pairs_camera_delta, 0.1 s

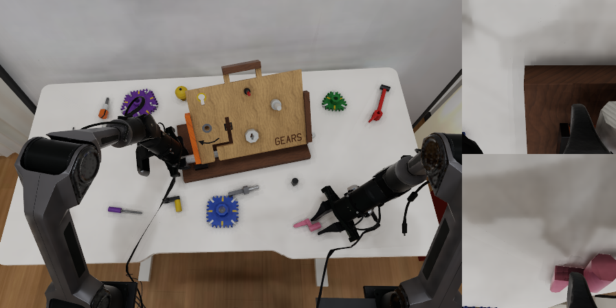R 234 186 833, -54 56 63, 37 83 -42, 30. L -134 18 914, 34 34 88, -18 -89 42, 37. Camera 873, -6 -41 -91

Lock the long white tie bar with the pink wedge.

R: position x=-5 y=+4 z=+6 rotation rx=+0.4 ry=+0.1 rz=-0.1 grip=-1 | L: rotation rx=-0.1 ry=+0.0 rz=+0.1 grip=+1
